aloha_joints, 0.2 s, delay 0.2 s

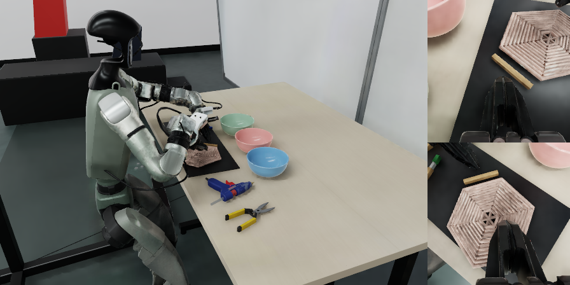R joints -38 -35 27 -32 96 70 -54, 252 -16 52, 52 45 -73, 65 -76 -1, 0. L joints -45 54 -41 22 -31 7 -62, 309 102 21, 14 -78 -60, -98 -20 3, 0. Camera 7 -1029 628, 24 85 -47, 96 -28 -1
[-0.786, 0.941, -0.720, 0.389, -0.547, 0.122, -1.075, 0.00, -0.667, -0.614, 0.476, -0.563, 1.678, 1.225, -0.935, 0.00]

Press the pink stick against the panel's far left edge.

[-0.838, 0.875, -0.731, 0.570, -0.503, -0.032, -1.185, 0.00, -0.662, -0.580, 0.531, -0.538, 1.569, 1.234, -0.852, 0.00]
